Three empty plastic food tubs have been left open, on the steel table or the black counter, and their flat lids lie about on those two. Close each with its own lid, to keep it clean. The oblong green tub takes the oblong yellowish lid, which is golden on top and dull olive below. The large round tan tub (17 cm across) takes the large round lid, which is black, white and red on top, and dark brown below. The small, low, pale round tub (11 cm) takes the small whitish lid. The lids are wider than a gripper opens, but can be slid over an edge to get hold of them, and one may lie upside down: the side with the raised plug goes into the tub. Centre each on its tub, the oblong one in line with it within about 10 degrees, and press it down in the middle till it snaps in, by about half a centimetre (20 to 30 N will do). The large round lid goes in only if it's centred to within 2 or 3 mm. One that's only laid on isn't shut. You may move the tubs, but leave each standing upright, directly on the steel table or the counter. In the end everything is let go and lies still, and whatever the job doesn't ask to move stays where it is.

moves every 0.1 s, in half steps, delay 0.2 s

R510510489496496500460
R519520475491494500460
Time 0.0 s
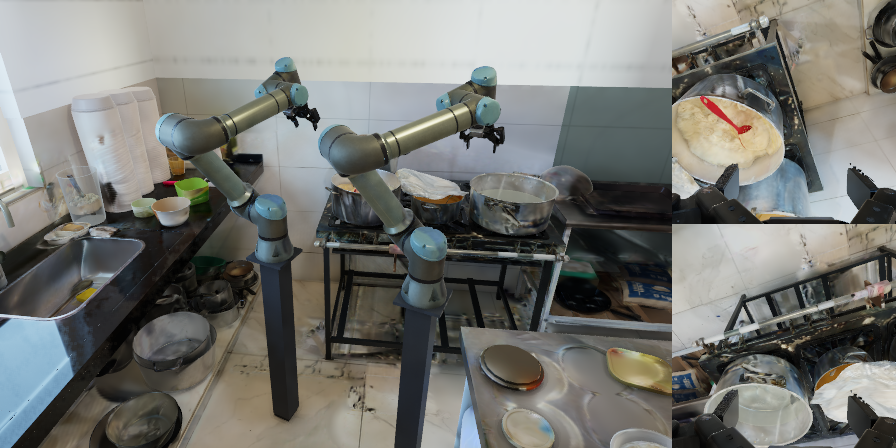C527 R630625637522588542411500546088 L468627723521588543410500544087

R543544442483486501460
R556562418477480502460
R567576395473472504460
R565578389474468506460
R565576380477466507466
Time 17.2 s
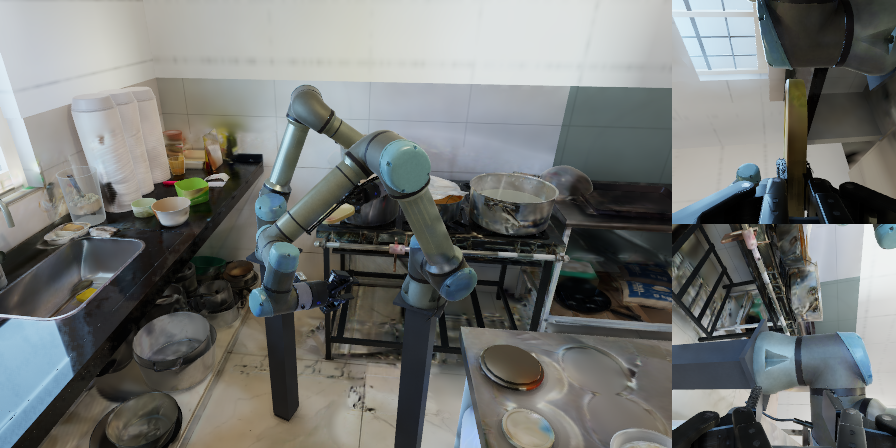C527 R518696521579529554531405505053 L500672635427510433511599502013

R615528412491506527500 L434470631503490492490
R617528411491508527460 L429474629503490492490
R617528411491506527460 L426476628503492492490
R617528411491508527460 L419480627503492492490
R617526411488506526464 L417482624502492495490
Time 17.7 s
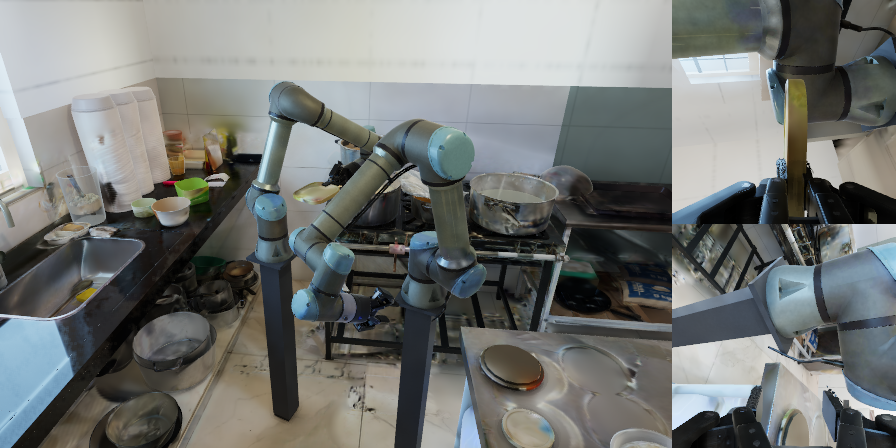C527 R545702501573549548551414510036 L484666664433516428518598505013

R617526411488508526481 L411486620500490496490
R616524409487506524488 L407490617500490496490
R614522410487506524500 L402494615501492497490
R617522411486504522500 L399496613499494498490
R617520411486504522500 L396500607500494500490
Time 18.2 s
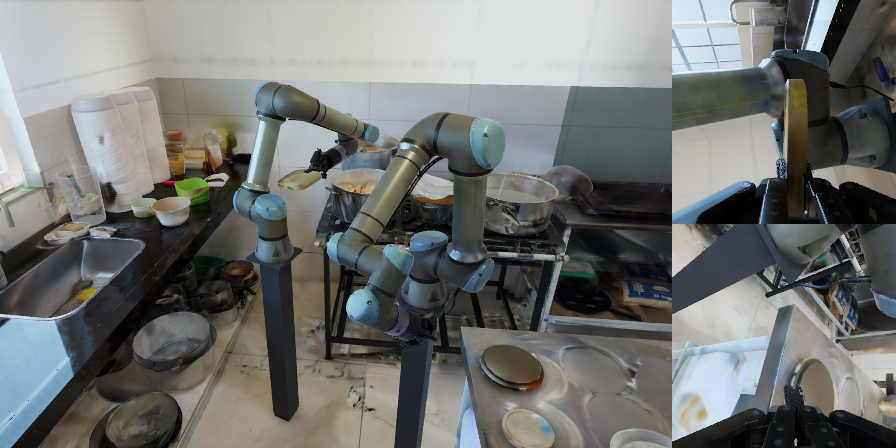C527 R571708481564567539567427514001 L464663691438519424521597507013

R619520410486506522500 L392504603
R616520409483506521500 L387510598498496501490
R616520409483506521500 L384512595
R617522411483506519500 L380518592498496501490
R617520411483506521500 L378522589
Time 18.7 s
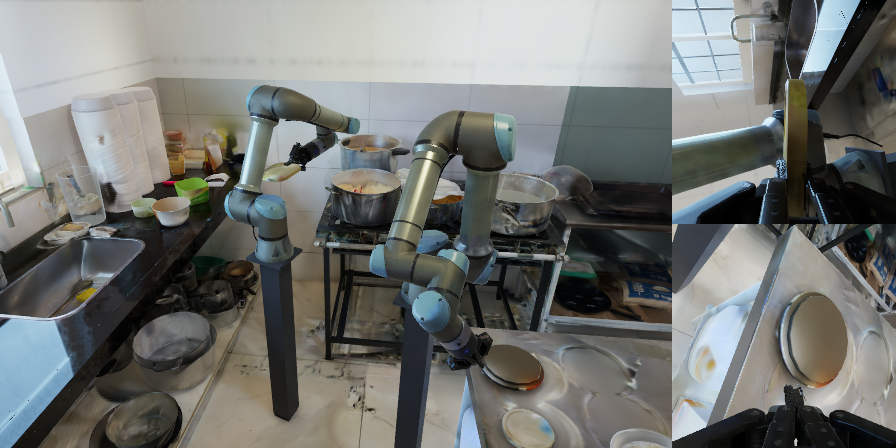C527 R597712460552581527579442519001 L440664715441518421521598507013

R614520415480508518500 L376528583
R613518417482508518500 L377530581498500501490
R585514442485508511500 L376534579499502503490
R563508459490506507500 L375538577
R526504485 L374542575503504501490
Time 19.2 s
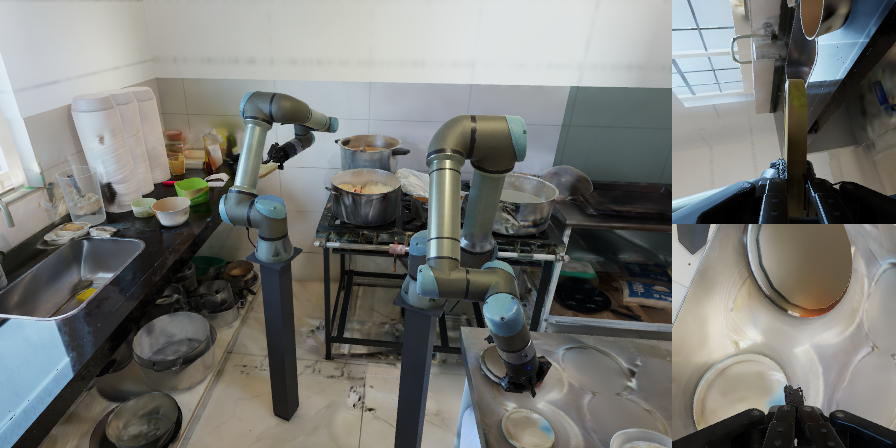C527 R622716441541590513588457522001 L413670734441517421520598507013

R513502494 L375544573503506501490
L375546573504508500490
L375546573504508500490
L373548574506508499490
L375548573506508499490
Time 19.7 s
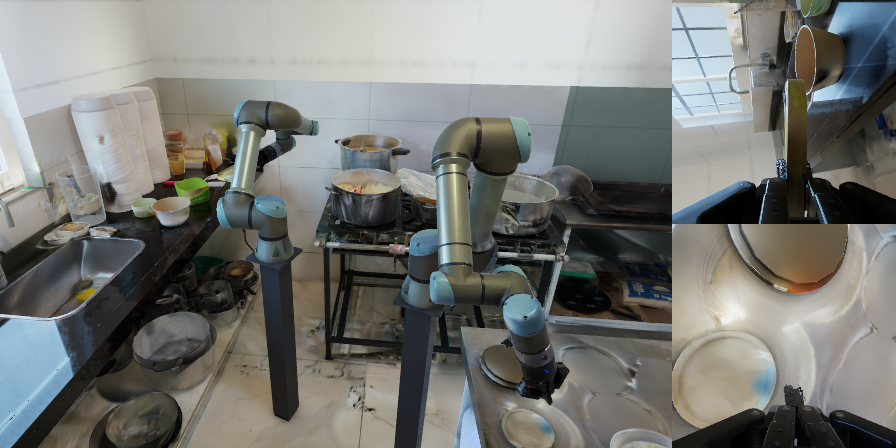C527 R625717440540591510588458521001 L384680751438519424520598508013

L372546572508510498490
L372542572508510498490
L370538571511510499490
L370536571511510499490
L370530566510512502490
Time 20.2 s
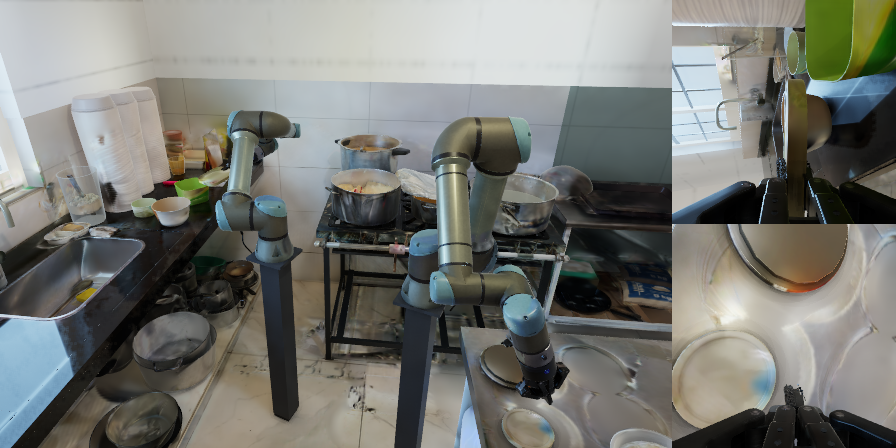C527 R626717440541591510588458521001 L359689765433523430521597512013

L372526561508512503490
L401518543506508504490
L430512529505506502490
L468506513
L485502505
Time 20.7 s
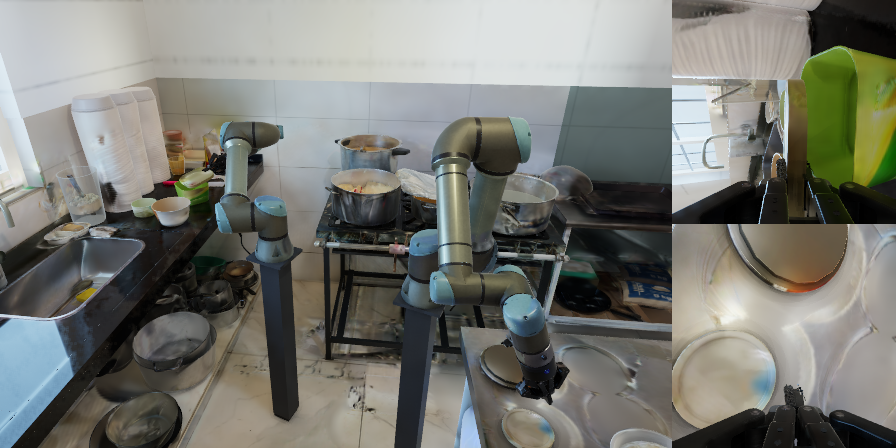C527 R626717440541591510588458521001 L331695779427527437521596517013

hold
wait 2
R512514501 L492502515500498500490
R521526503 L484502532500496500490
R544556508 L476522529494496507490
R554576512 L470538512489496514490
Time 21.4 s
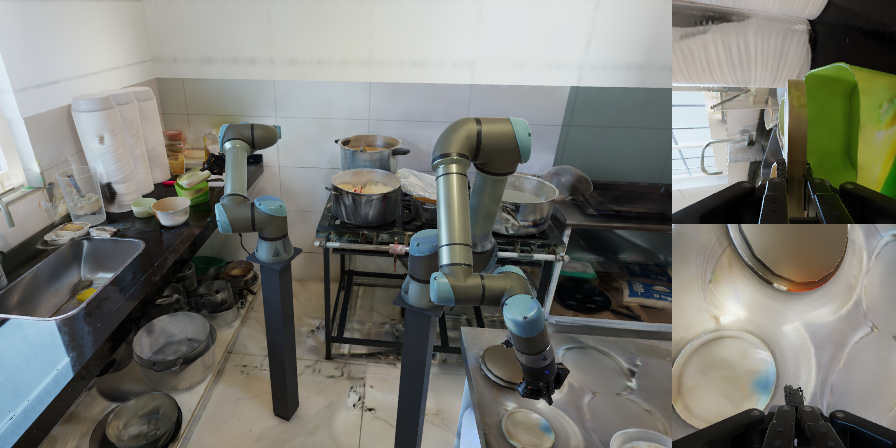C527 R627719440541591510588458521001 L328695782427527437521596518013

R549586510502498499500 L475550494485498516490
R532578507 L480548492488500512490
R515562504 L491538491493500508490
R511552504 L495528498496500506490
R488528497 L500514500
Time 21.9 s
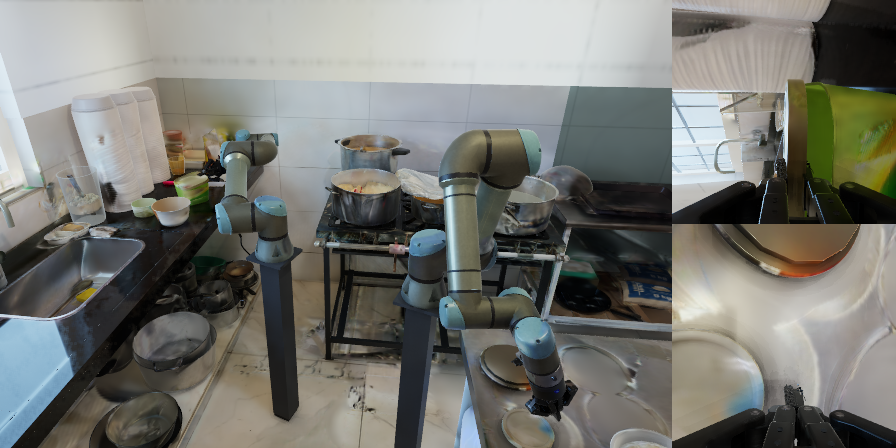C527 R636735441541591511588458522001 L324704783426515435512599509013

R470512492 L500506500
R445500486 L500500500500500500514
R435498484 L500498500502500499510
R427498482 L511498510500500500510
R426498480 L523498520
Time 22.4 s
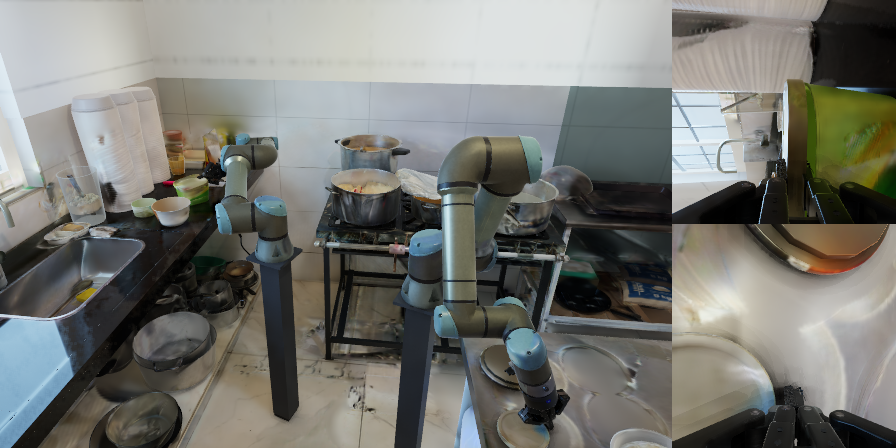C527 R628739440541591511588458521001 L324706783426514434511599509020

R500500500 L500500500
R500500500 L500500500
R511500504 L487498486
R480500494 L489496490
L487494491
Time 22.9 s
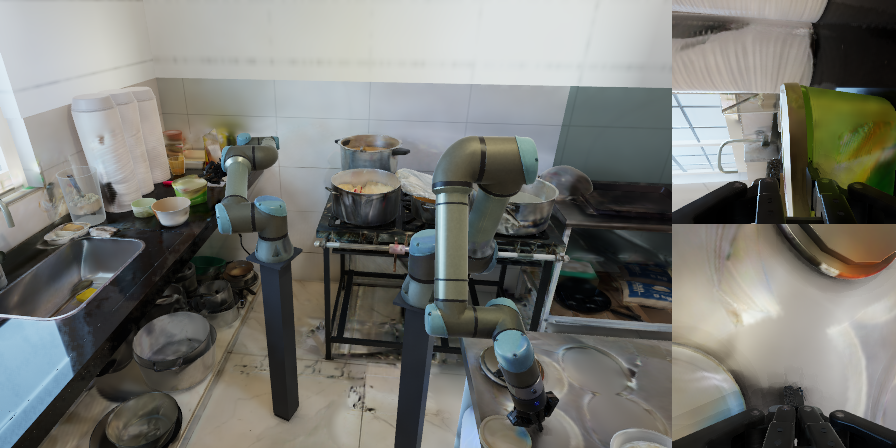C527 R622739438541591511588458521001 L325706784426513435511599508022

L493492494
L498496501
hold
hold
hold
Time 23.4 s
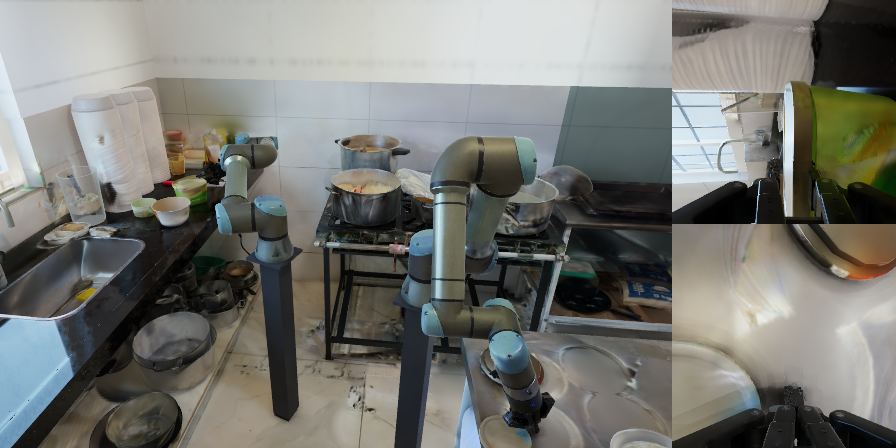C527 R622739438541591511588458521001 L323705782426514434510599509022

hold
R491498495 L503498501501500497500
R480498492 L504498505503500496500
R469498486 L507496506506500495500
R464498486 L508496507506500495500
R466498485 L511496508509500491500
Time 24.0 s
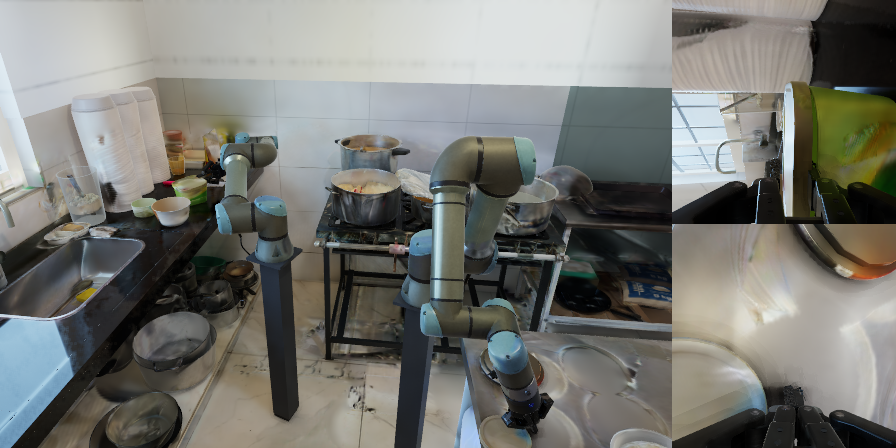C527 R619739437541591511588458522001 L323705783426516435512599510022

R470498488 L511496510510500489500
R483482493 L517494512516500483500
R495466498 L518492516520500477500
R491442500499504494500 L515480508526502470500
R481432498501508488500 L507466501530502466500
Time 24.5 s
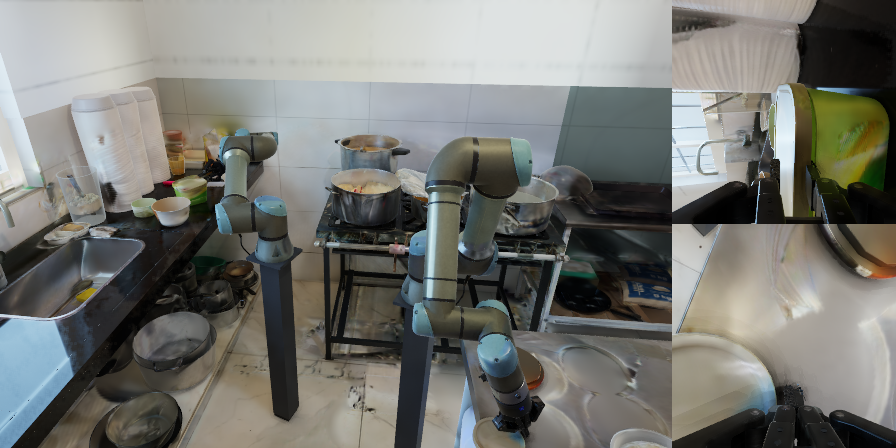C527 R614736435541591511588458522001 L326705785429530437523595520022

R443448496501516471540 L483462479536502459478
R416472496503522459540 L467466467540502454478
R379492493502530444540 L437490442542502453478
R369494494504532438535 L423510431540502454494
R366494493504532438521 L429520439530500466500
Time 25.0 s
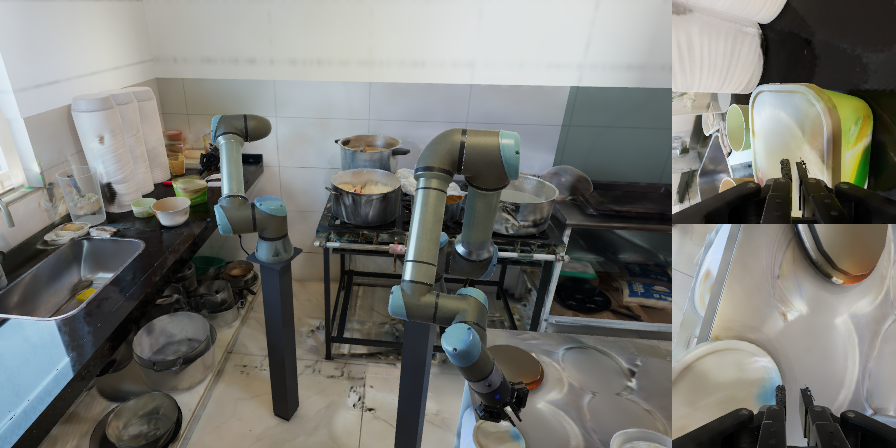C527 R601727434562578505578438511028 L322699780443567452551574544001

R376492490504530443508 L451512457519500475500
R411494494503522459500 L480506481508500489500
R437496494502516472500 L491502491
R475498499501506488500
R488500499502504495500
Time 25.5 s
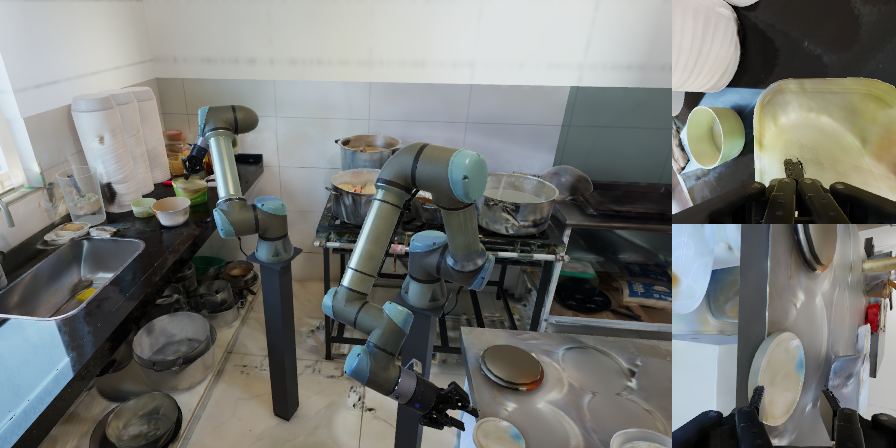C527 R577725432587549492549413496049 L311702771457582463563557553001

hold
hold
hold
hold
L504504505
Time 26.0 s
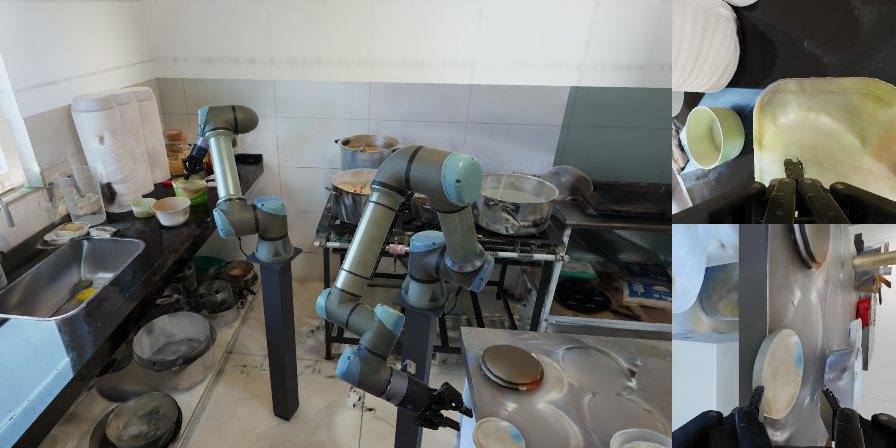C527 R576725432588547491547412494049 L311702771457582463563557553001

L507510506
L508514507
L506514504
L506514504
L509510505
L509512505
L505512502
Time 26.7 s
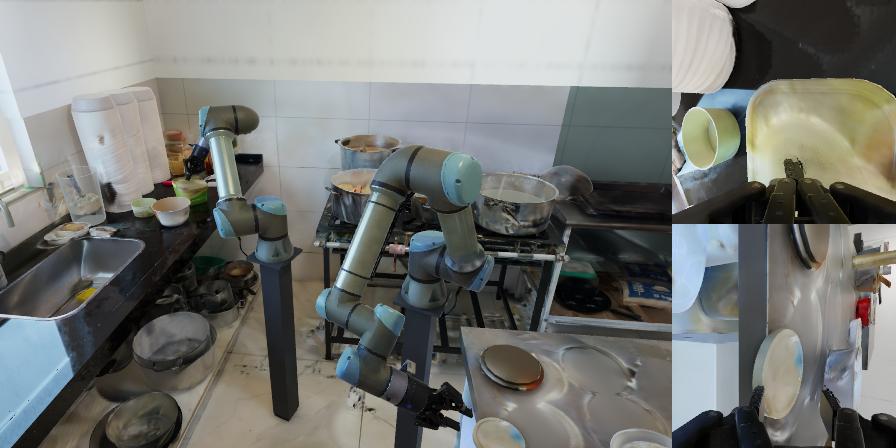C527 R575725432588547491547412494049 L313703773457582463563557553001

L502512499
L502512499
L502512499
L502512499
L502512499
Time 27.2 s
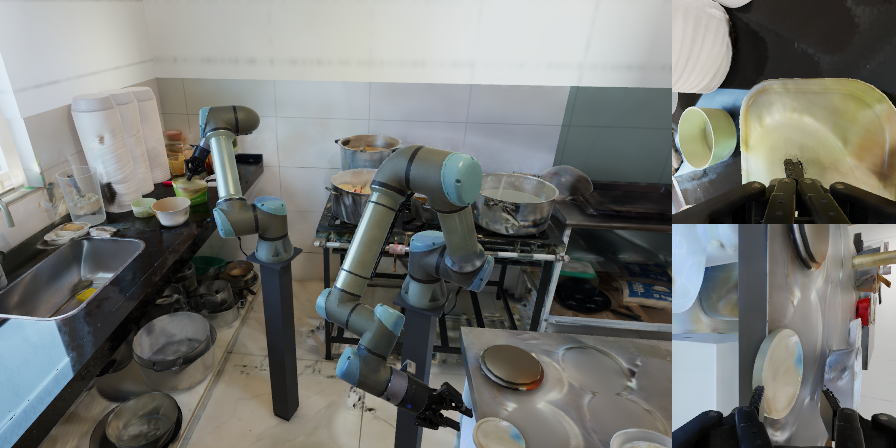C527 R575725432588547491547412494049 L313704773457582463563557553001

L502512499
L502514499
L501514497
L501512497
L501512497
